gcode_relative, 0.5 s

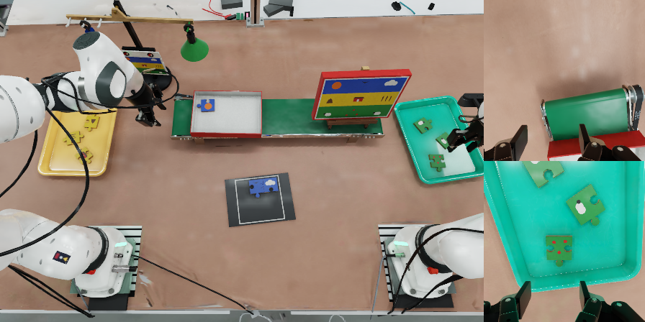R 304 -670 130, -22 1 -98, -3 -100 0, 60. L 428 333 170, -6 -20 -98, 98 -21 -1, 62. Camera -39 29 1042, 32 3 -95, -1 -100 -3

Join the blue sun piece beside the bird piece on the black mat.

T1 G91 G1 X1.0 Y1.9 Z0.0 A0.4 B-0.4 C0.2 S60.6
T2 G91 G1 X13.5 Y-54.7 Z5.2 A-0.2 B0.1 C5.5 S61.1
